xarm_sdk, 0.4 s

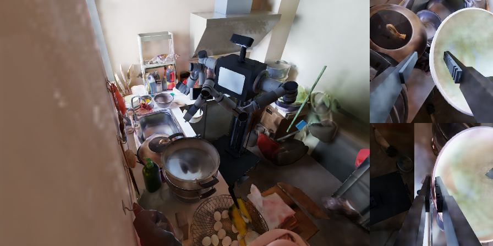R 351 -17 364, 30 34 -89, 92 -34 18, 7. L 468 -25 366, -3 -49 -87, -95 -26 18, 40. Camera 1115 711 1113, -50 -60 -62, -76 64 0
right.set_servo_cartesian([350.5, -17.4, 363.8, 168.3, -24.8, 74.9])
right.set_gripper_position(62)
left.set_servo_cartesian([467.9, -25.2, 366.3, 168.4, -27.3, -69.0])
left.set_gripper_position(373)

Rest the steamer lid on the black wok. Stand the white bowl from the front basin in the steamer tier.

right.set_servo_cartesian([352.0, -17.8, 364.8, 168.4, -24.9, 74.9])
right.set_gripper_position(0)
left.set_servo_cartesian([467.1, -25.7, 364.0, 168.3, -26.9, -69.0])
left.set_gripper_position(0)
